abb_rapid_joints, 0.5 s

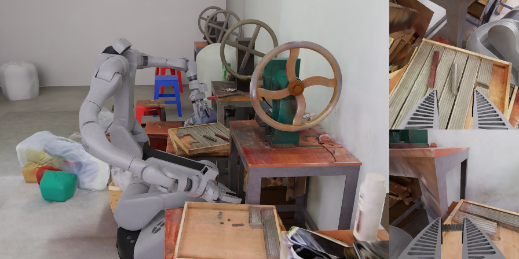R joints -102 -54 -3 -87 43 -1 25, 560 -346 88, 80 41 -44, 45 -89 -1, 43. L joints 146 70 -57 -105 -24 36 -65, 357 491 174, 30 -30 -90, -70 -71 0, 71. Camera 527 -1768 915, -9 93 -34, 99 10 0
T_ROB_R: MoveAbsJ [-102.5,-53.7,-3.4,-87.4,42.7,-0.8,25.3], vmax, fine, tool0;
T_ROB_R: g_MoveTo 42.9;
T_ROB_L: MoveAbsJ [145.9,69.5,-57.2,-104.6,-23.8,36.2,-65.3], vmax, fine, tool0;
T_ROB_L: g_MoveTo 71.4;

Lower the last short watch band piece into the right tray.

T_ROB_R: MoveAbsJ [-94.0,-46.7,-9.6,-70.2,37.5,8.4,30.0], vmax, fine, tool0;
T_ROB_R: g_MoveTo 39.6;
T_ROB_L: g_MoveTo 71.7;
